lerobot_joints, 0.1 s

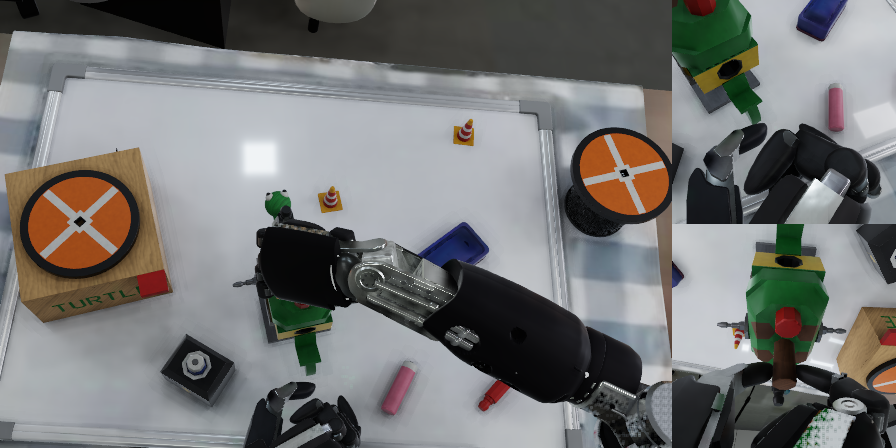R joints -96 -24 62 -79 60 -36 29, 393 79 165, 45 21 -87, -42 91 0, 17, tips 17 26 146, -1 66 139, -6 41 89, -15 37 86, -37 37 81. L joints -36 37 -57 -120 -129 1 -19, 276 28 84, 67 -26 -70, -28 -96 9, 27, tips 41 21 135, 56 71 124, 45 47 85, 53 47 79, 68 35 63. Camera 133 65 881, 39 -3 -92, 12 -99 8
{"right_j1.pos": -95.8, "right_j2.pos": -24.4, "right_j3.pos": 62.0, "right_j4.pos": -78.8, "right_j5.pos": 59.7, "right_j6.pos": -36.1, "right_j7.pos": 29.3, "right_grip.pos": 18, "right_thumb_x.pos": 17.1, "right_thumb_y.pos": 26.0, "right_thumb_z.pos": 145.7, "right_index_x.pos": -0.9, "right_index_y.pos": 65.8, "right_index_z.pos": 139.4, "right_middle_x.pos": -6.1, "right_middle_y.pos": 40.5, "right_middle_z.pos": 88.6, "right_ring_x.pos": -15.4, "right_ring_y.pos": 37.3, "right_ring_z.pos": 86.3, "right_little_x.pos": -36.8, "right_little_y.pos": 36.7, "right_little_z.pos": 81.1, "left_j1.pos": -35.8, "left_j2.pos": 36.8, "left_j3.pos": -56.7, "left_j4.pos": -119.6, "left_j5.pos": -129.4, "left_j6.pos": 1.5, "left_j7.pos": -19.0, "left_grip.pos": 28, "left_thumb_x.pos": 41.3, "left_thumb_y.pos": 20.9, "left_thumb_z.pos": 135.2, "left_index_x.pos": 55.9, "left_index_y.pos": 70.8, "left_index_z.pos": 123.9, "left_middle_x.pos": 44.6, "left_middle_y.pos": 46.7, "left_middle_z.pos": 84.6, "left_ring_x.pos": 53.3, "left_ring_y.pos": 46.9, "left_ring_z.pos": 79.3, "left_little_x.pos": 67.7, "left_little_y.pos": 35.2, "left_little_z.pos": 62.5}

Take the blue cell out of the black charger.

{"right_j1.pos": -95.8, "right_j2.pos": -24.4, "right_j3.pos": 62.0, "right_j4.pos": -78.8, "right_j5.pos": 59.7, "right_j6.pos": -36.1, "right_j7.pos": 29.3, "right_grip.pos": 0, "right_thumb_x.pos": 17.1, "right_thumb_y.pos": 25.8, "right_thumb_z.pos": 145.7, "right_index_x.pos": -0.8, "right_index_y.pos": 65.4, "right_index_z.pos": 139.2, "right_middle_x.pos": -6.1, "right_middle_y.pos": 40.5, "right_middle_z.pos": 88.6, "right_ring_x.pos": -15.4, "right_ring_y.pos": 37.3, "right_ring_z.pos": 86.3, "right_little_x.pos": -36.8, "right_little_y.pos": 36.7, "right_little_z.pos": 81.1, "left_j1.pos": -31.2, "left_j2.pos": 44.3, "left_j3.pos": -54.1, "left_j4.pos": -123.5, "left_j5.pos": -129.6, "left_j6.pos": 6.9, "left_j7.pos": -15.5, "left_grip.pos": 34, "left_thumb_x.pos": 41.3, "left_thumb_y.pos": 20.9, "left_thumb_z.pos": 135.2, "left_index_x.pos": 55.7, "left_index_y.pos": 70.2, "left_index_z.pos": 123.7, "left_middle_x.pos": 44.6, "left_middle_y.pos": 46.7, "left_middle_z.pos": 84.6, "left_ring_x.pos": 53.3, "left_ring_y.pos": 46.9, "left_ring_z.pos": 79.3, "left_little_x.pos": 67.7, "left_little_y.pos": 35.2, "left_little_z.pos": 62.5}
